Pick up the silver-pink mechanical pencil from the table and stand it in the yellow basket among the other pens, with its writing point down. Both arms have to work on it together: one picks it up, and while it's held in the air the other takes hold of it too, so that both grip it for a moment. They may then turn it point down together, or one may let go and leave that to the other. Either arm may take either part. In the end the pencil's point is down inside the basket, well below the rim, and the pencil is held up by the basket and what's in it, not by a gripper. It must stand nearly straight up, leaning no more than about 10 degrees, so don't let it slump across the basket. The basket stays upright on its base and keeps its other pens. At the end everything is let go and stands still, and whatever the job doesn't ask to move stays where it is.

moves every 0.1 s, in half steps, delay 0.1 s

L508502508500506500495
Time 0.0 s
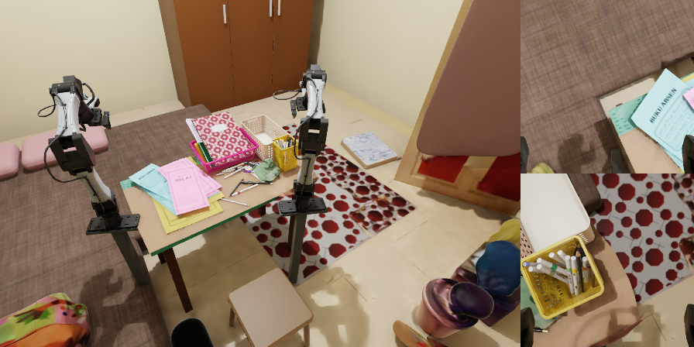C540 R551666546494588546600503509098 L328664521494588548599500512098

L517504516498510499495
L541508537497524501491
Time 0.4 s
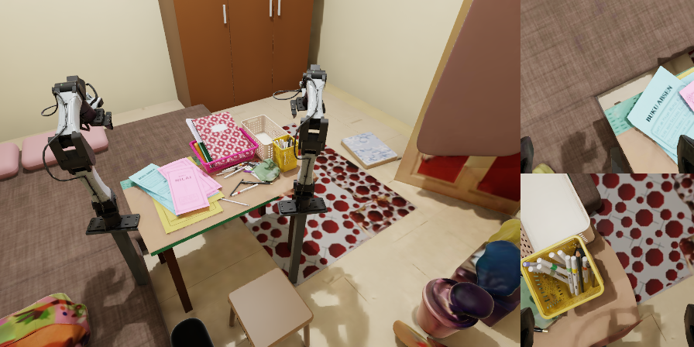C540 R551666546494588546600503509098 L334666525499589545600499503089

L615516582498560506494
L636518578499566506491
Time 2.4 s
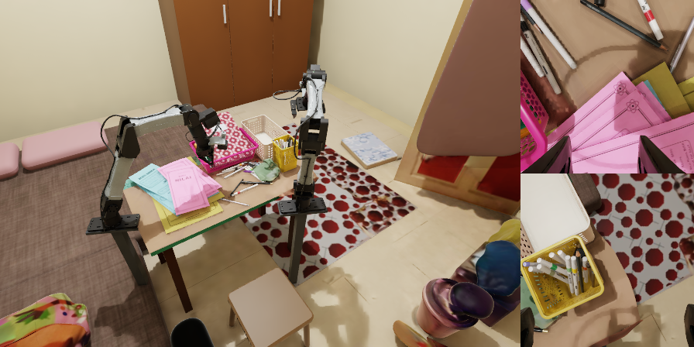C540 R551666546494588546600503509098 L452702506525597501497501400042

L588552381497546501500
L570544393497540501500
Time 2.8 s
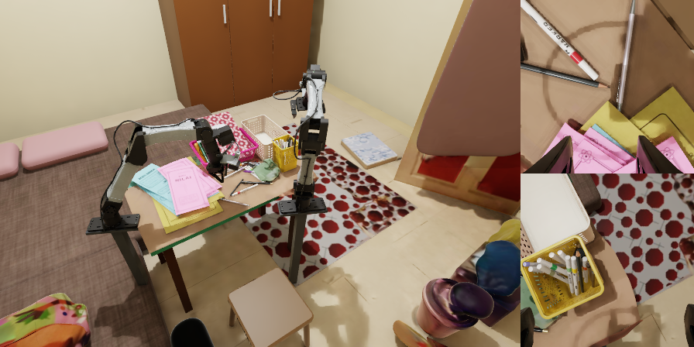C540 R551666546494588546600503509098 L464710487522597495475501403042

L530520454498518499500
L517512477498510499500
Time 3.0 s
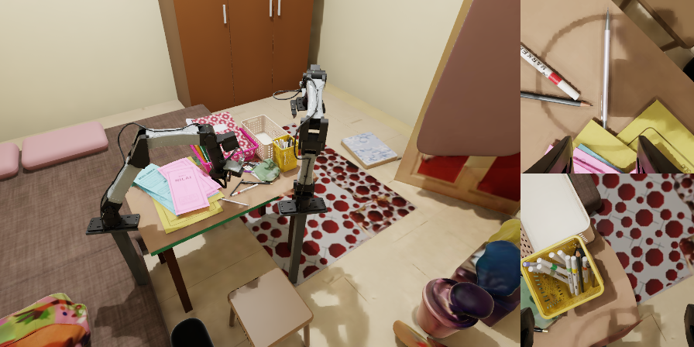C540 R551666546494588546600503509098 L466712483522597494470501405042

L510506487498506499500
L506506492
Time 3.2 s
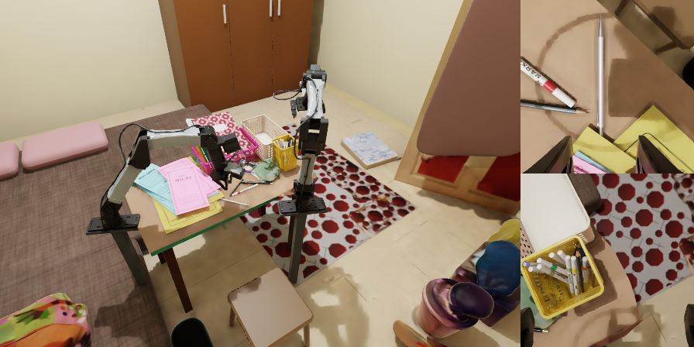C540 R551666546494588546600503509098 L467712482522597494469501405042

L505506493
L505506493
L505506493
L505506493
L505506493
L505506493
L503506493
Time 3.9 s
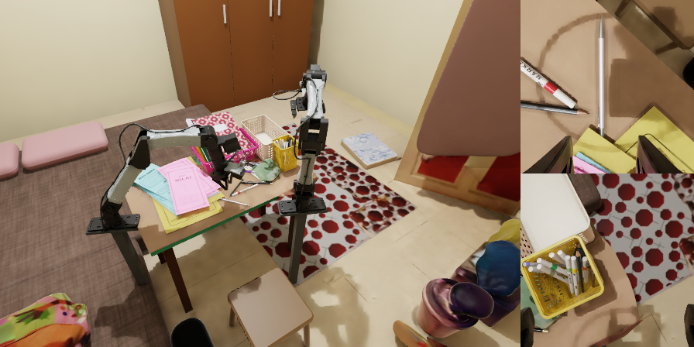C540 R551666546494588546600503509098 L467712482523597494468501405042

L501504492
L501502494
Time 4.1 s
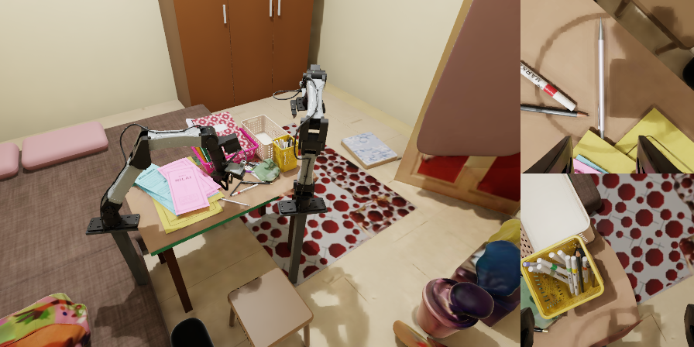C540 R551666546494588546600503509098 L468713482522597493468501405042

L501500494
L500500496
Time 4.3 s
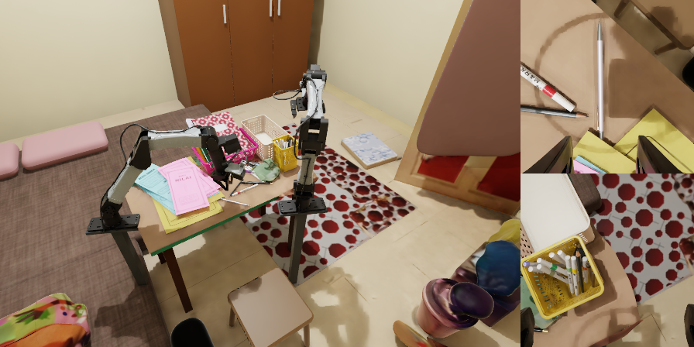C540 R551666546494588546600503509098 L468713482522597493468501405042

L498502495
L498502495
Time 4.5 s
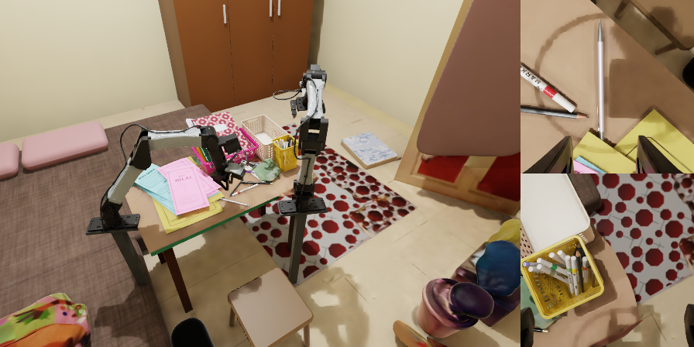C540 R551666546494588546600503509098 L468713482523597493468501405042

L498502495
L498502495
L498502495
L498502495
L498502495
L497502497
hold
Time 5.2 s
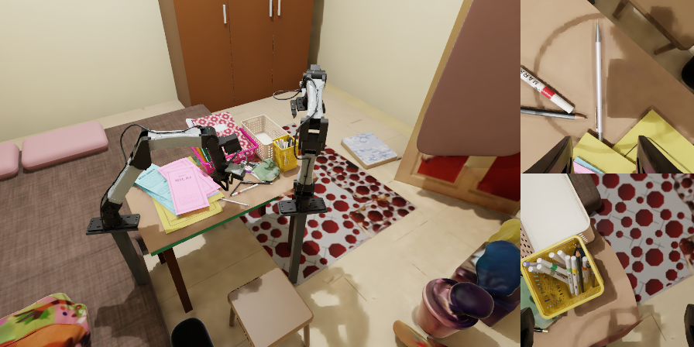C540 R551666546494588546600503509098 L468713481522597493467500406042

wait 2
L502510501499500502493
L506518502499500502493
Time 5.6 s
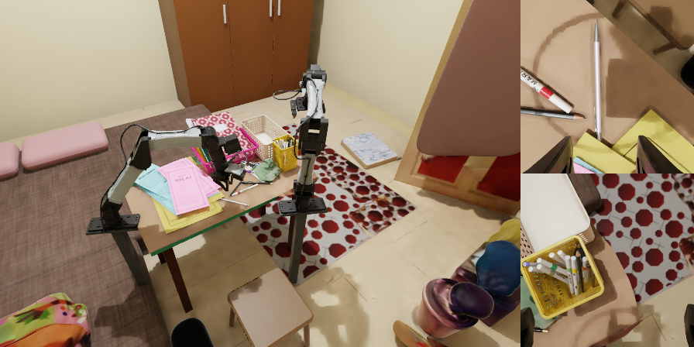C540 R551666546494588546600503509098 L468713481522597492467500406039

L516542503
L526562505502498501500
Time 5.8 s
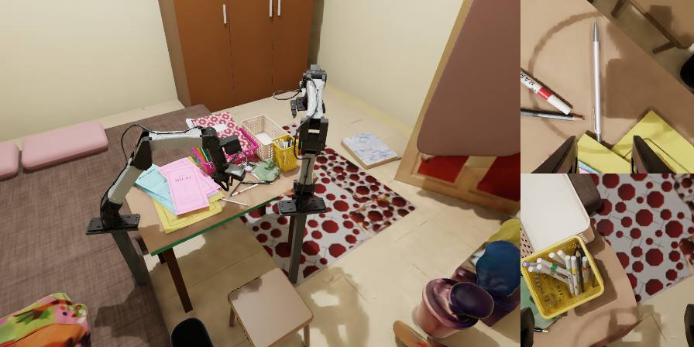C540 R551666546494588546600503509098 L468715481521598492467499406035

L533578505
L531586504
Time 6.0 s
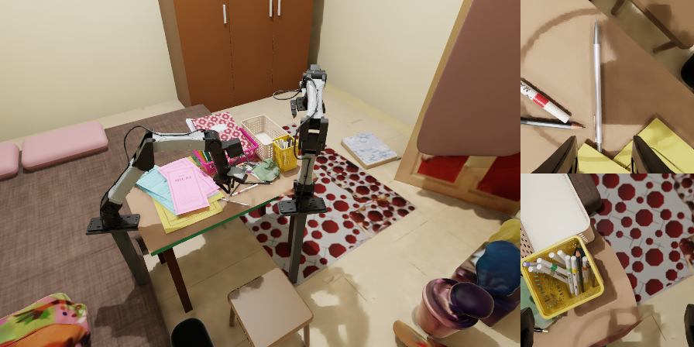C540 R551666546494588546600503509098 L470720481521598492467499406035

L522574505
L515566506
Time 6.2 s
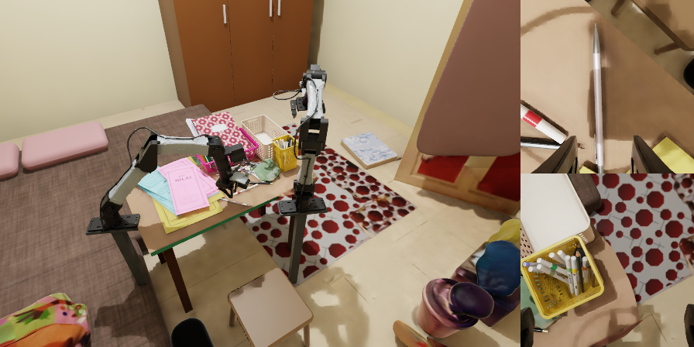C540 R551666546494588546600503509098 L472727481519598491466498406035

L510556507503496497500
L506550507503496497500
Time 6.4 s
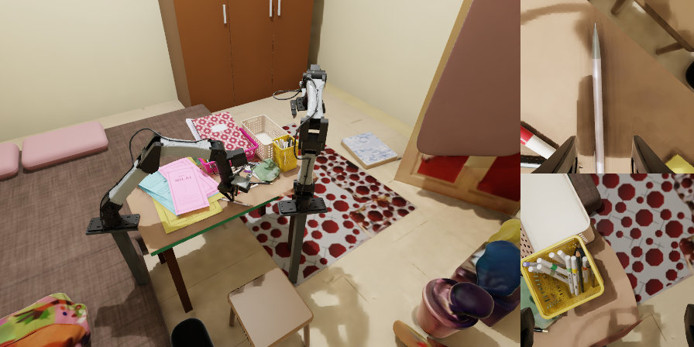C540 R551666546494588546600503509098 L472730481520598491466499406035

L502544505503496497500
L500540504
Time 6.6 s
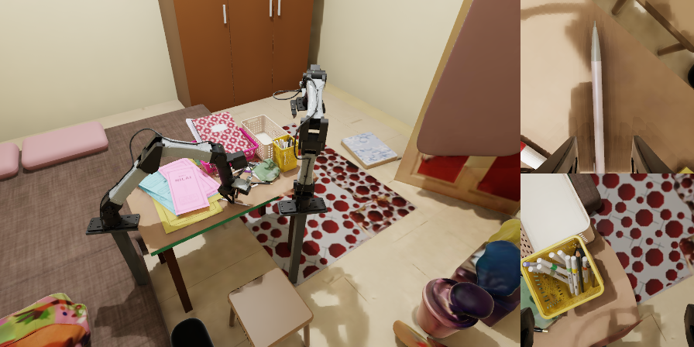C540 R551666546494588546600503509098 L472734481520598492466499406035

L498534506
L500524504
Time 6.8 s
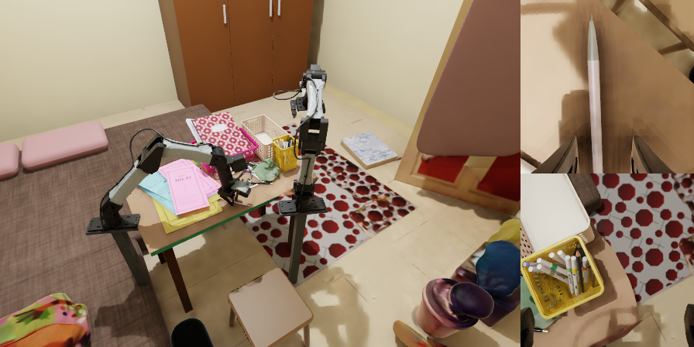C540 R551666546494588546600503509098 L472737481520598492466499406035

L498522506
L494526504
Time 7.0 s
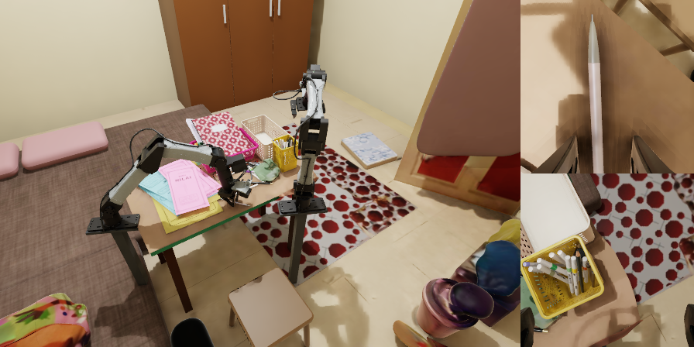C540 R551666546494588546600503509098 L473737481521597492466500406035

L490532502
L488534502
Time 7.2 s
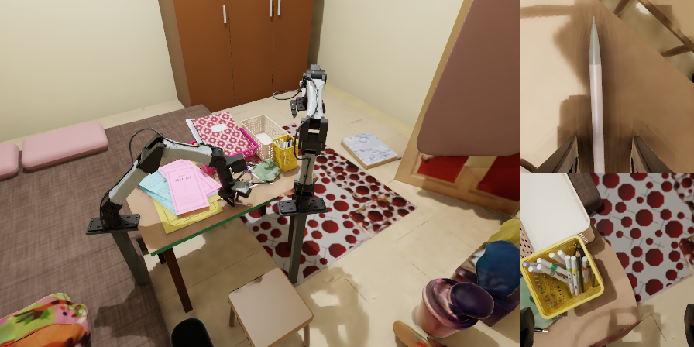C540 R551666546494588546600503509098 L473737481522597492466500406035

L488536503501496503500
L488536503502494505500
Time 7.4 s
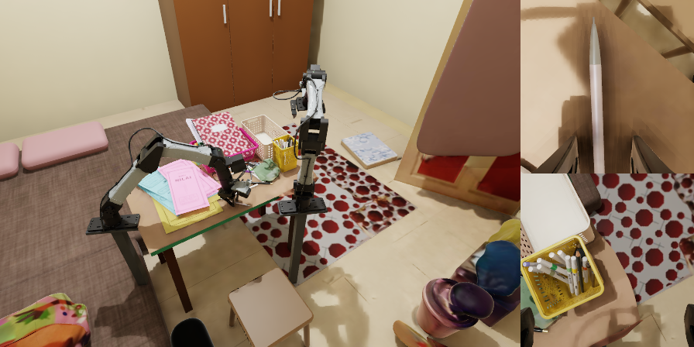C540 R551666546494588546600503509098 L473737481523597492466501406035

L488536502502496505500
L488536503501496507500
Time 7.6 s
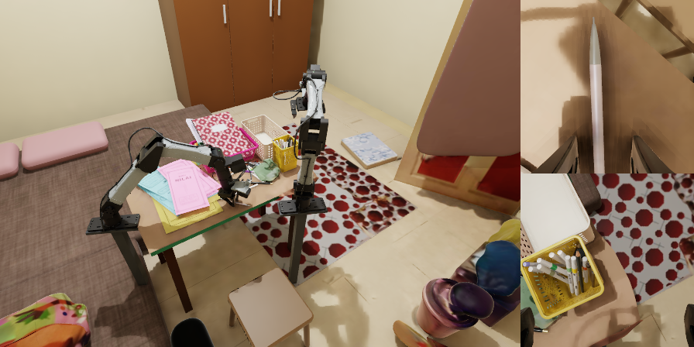C540 R551666546494588546600503509098 L473737481523597492466501406035

L488536502501496507500
L488536503502496505500
L488536503502494505500
L488536502502496505500
L488536503501496507500
L488536503501496507471
L488536503501496507471
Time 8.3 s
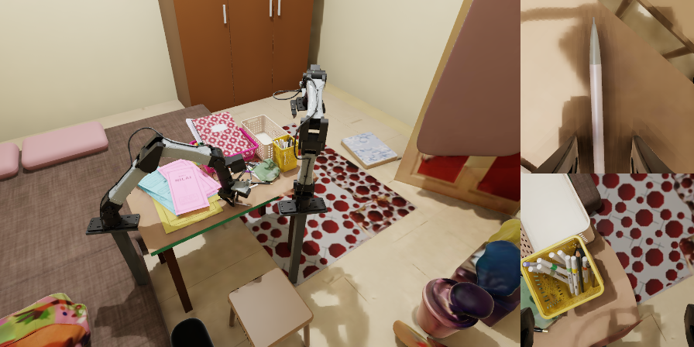C540 R551666546494588546600503509098 L473737481524597492466501406021

L488536503501494507486
L483536504501494507500
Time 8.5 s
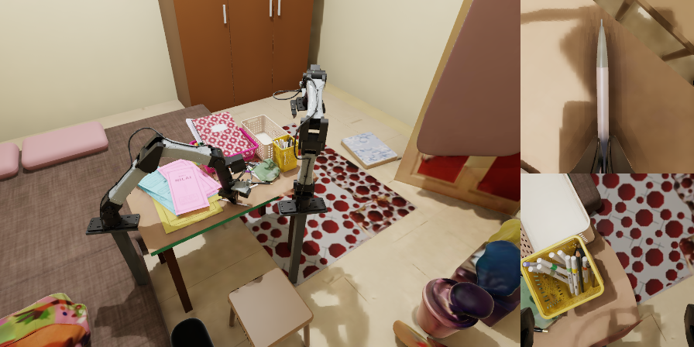C540 R551666546494588546600503509098 L473737481524597492466501406006

L483536504501494507500
L483536504501494507500
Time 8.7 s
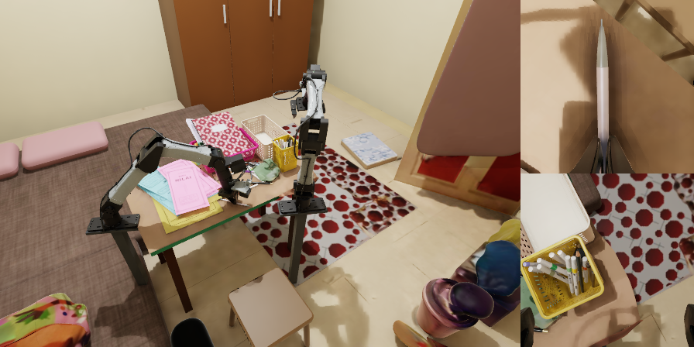C540 R551666546494588546600503509098 L473737481524597492466501406006

L483536504501494509506
L483536504501494509500
L483536504501494509500
L483536504501496509500
L483536504501494509500
L483536504501494509500
L483536504501496509500
L483536504501496509500
R492500503499498502494 L486534503501496507500
R485502504498496504494 L488532502501496507500
R464504508497490507491 L496528500501496507500
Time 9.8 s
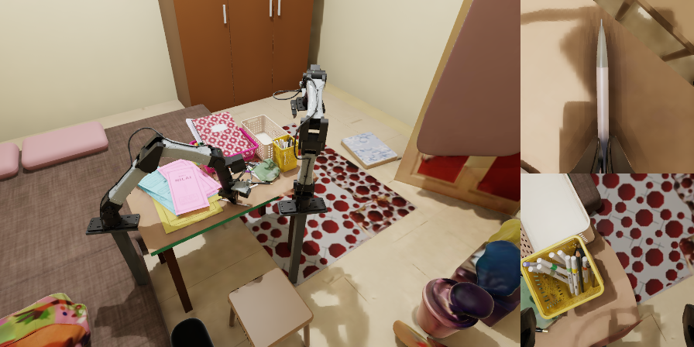C540 R550666546493588546600503509093 L473737481524597492466501406006

R444506513494484513494 L503524499500496504500
R417508517491478520491 L511512496
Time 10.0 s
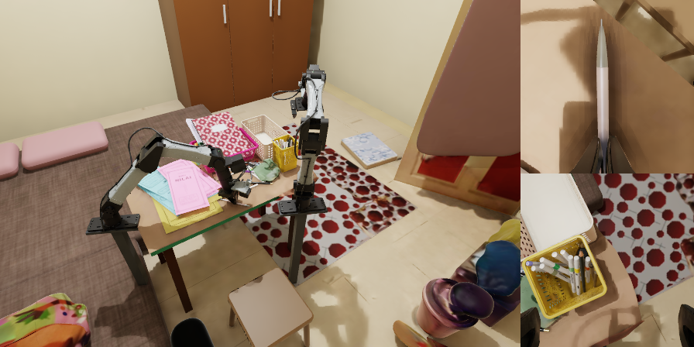C540 R548667546492589545599503511089 L473737481524597492466501406006

R399506518491476527494 L518502494501498503500
R376506510487472529491 L518482493
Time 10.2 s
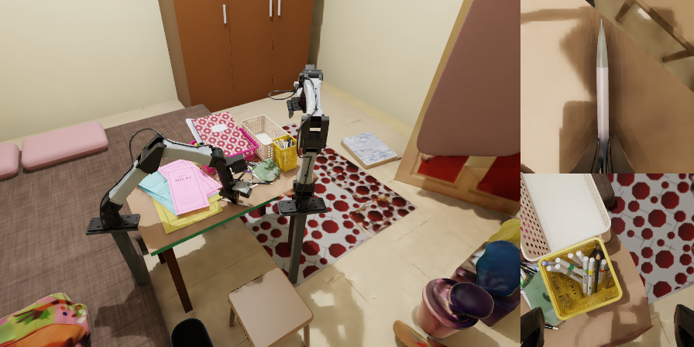C540 R540668549484589542598509519082 L475737481524597492466501406006

R364506503484470532493 L516462494500500500500
R358504491480468533490 L504434500504504500500
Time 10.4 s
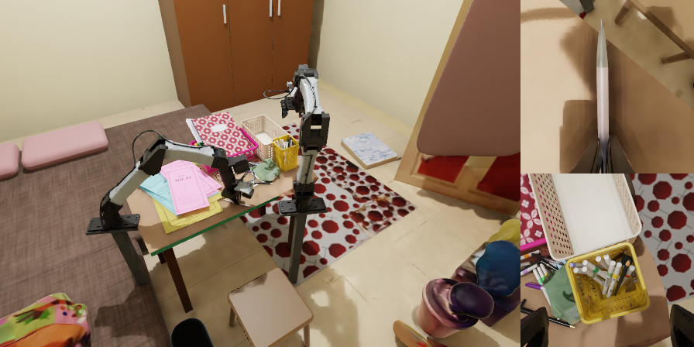C540 R530669549474589537595516528076 L478735480524597492465501407006

R357506483475470533494 L497416503507510499500
R357506469471470531491 L479406504513522499500
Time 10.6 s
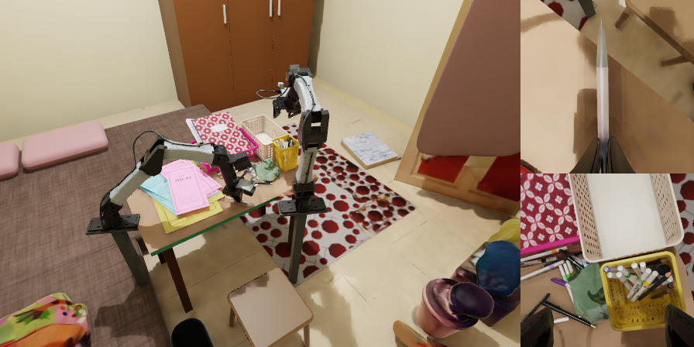C540 R519669549465589530591524535070 L479730480526596492463502407006

R359506459470470530494 L468396504520534500500
R363504448469472528490 L453388504529548499500
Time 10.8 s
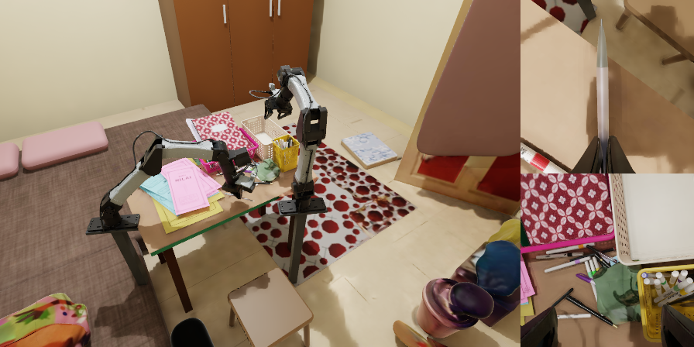C540 R508670547457588521585532541065 L477726479523597493457504410006

R367504439467472527493 L453366504534558493500
R371502430464472524491 L449362502540566489500
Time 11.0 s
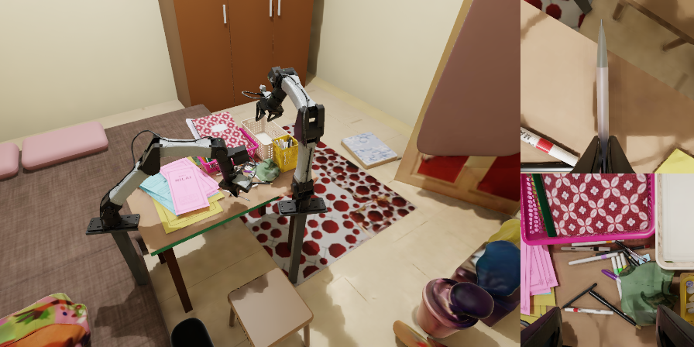C540 R497671543451586511580540546058 L474720479522597495445508417006

R374502422463472521494 L447372501541570489500
R379502416460472518491 L442398499544572495500
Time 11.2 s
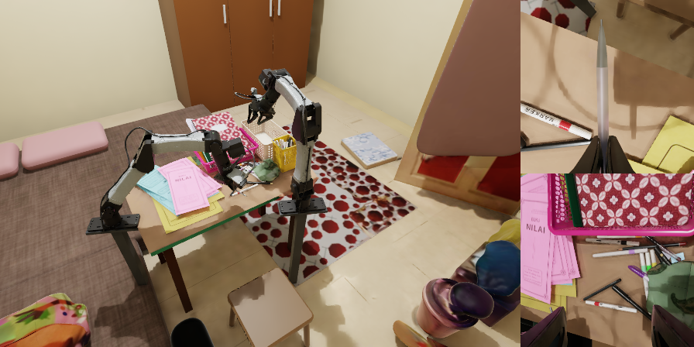C540 R487672538446584501574547549053 L472709478526596500433518428006

R385502407459472515493 L441422496544572499500
R393500400458472512490 L439438496545572502500
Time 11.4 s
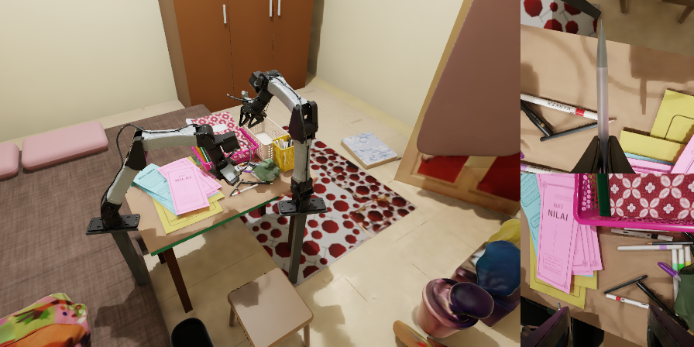C540 R478673532444582489568553551047 L468703477527596504421525443006

R400500394456472512494 L439438496545572502500
R407498386456474507492 L442434499544570499500
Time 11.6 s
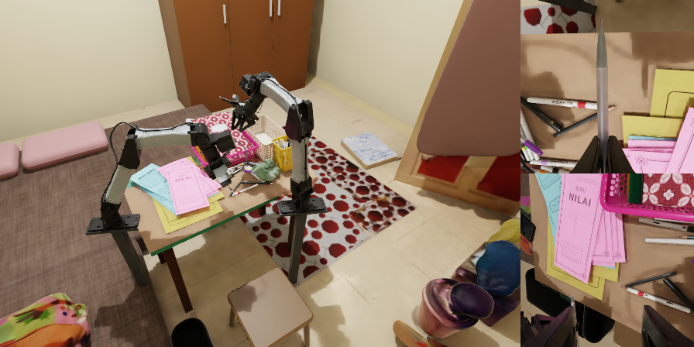C540 R469673525443579477562559551041 L463701475526596507412527461006

R413498382456474505495 L444430500545570497500
R423498385457474503500 L445436501545568497500
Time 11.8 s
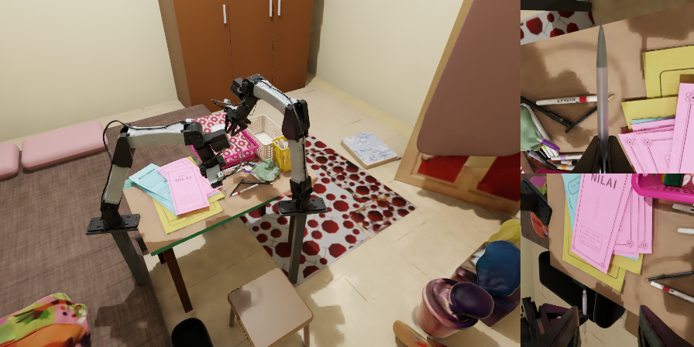C540 R462674516445576466558564550037 L459697474527596511406529480006

R434496389459476500500 L445440501544566499500
R449496406463482500500 L454450502541558500500
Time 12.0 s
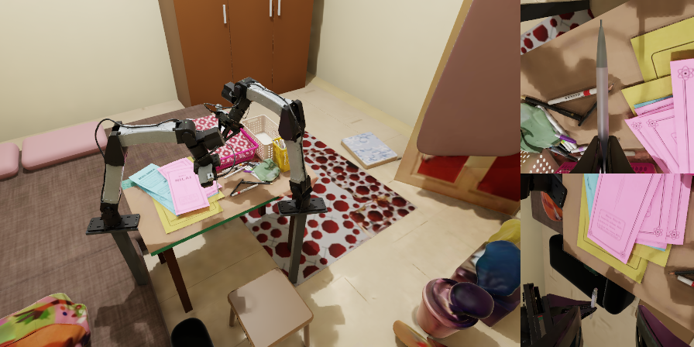C540 R456674508447573456553569549037 L454694473529595515404529499006

R461496418468484497500 L458458506538550499500
R475494437475490498500 L468468508529536497500
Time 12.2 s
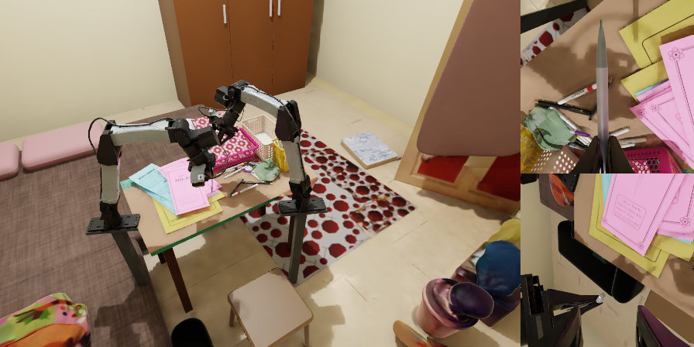C540 R453674501450570449551572547037 L451691473530594518405528515006

R481494453479492498500 L476472509523526497500
R489494469484496497500 L487476510515516496500
